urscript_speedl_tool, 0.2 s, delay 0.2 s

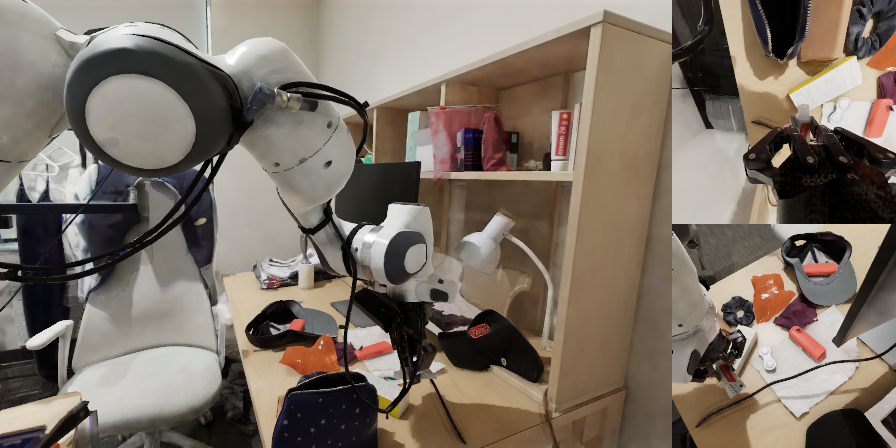R 158 392 613, 7 100 3, -38 0 93, 28. Camera 469, 0 14 99, 100 -2 0

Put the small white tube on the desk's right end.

speedl(in_tool([0.033, -0.120, 0.044, -0.02, 0.02, -0.18]), a=5)
rq_move(254)
